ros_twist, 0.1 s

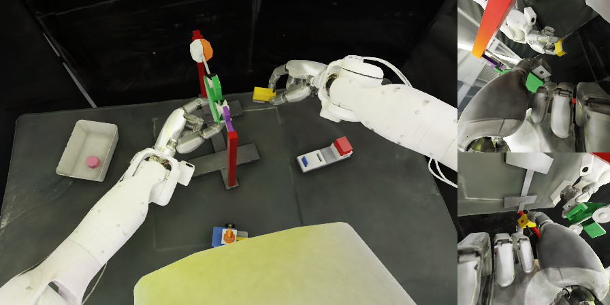R 590 -150 179, 3 57 -82, -95 28 16, 21, tips -48 -81 197, -45 -110 197, -27 -77 97, -7 -79 92, 11 -86 82. L 536 -8 206, 12 -99 0, 99 11 -8, 30, tips -49 74 196, -49 114 195, -27 78 98, -6 80 93, 13 86 84. Camera 171 32 800, 41 -7 -91, -17 -99 0

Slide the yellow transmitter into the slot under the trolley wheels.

right_twist: {linear: {x: -0.095, y: 0.165, z: 0.149}, angular: {x: -0.19, y: -0.13, z: 0.86}}
right_gripper: {position: 0.000}
right_thumb: {thumb_x: 0.000, thumb_y: 0.000, thumb_z: 0.000}
right_index: {index_x: 0.000, index_y: 0.000, index_z: 0.000}
right_middle: {middle_x: 0.000, middle_y: 0.000, middle_z: 0.000}
right_ring: {ring_x: 0.000, ring_y: 0.000, ring_z: 0.000}
right_little: {little_x: 0.000, little_y: 0.000, little_z: 0.000}
left_twist: {linear: {x: 0.000, y: 0.000, z: 0.000}, angular: {x: 0.00, y: 0.00, z: 0.00}}
left_gripper: {position: 0.000}
left_thumb: {thumb_x: 0.000, thumb_y: 0.000, thumb_z: 0.000}
left_index: {index_x: 0.000, index_y: 0.000, index_z: 0.000}
left_middle: {middle_x: 0.000, middle_y: 0.000, middle_z: 0.000}
left_ring: {ring_x: 0.000, ring_y: 0.000, ring_z: 0.000}
left_little: {little_x: 0.000, little_y: 0.000, little_z: 0.000}
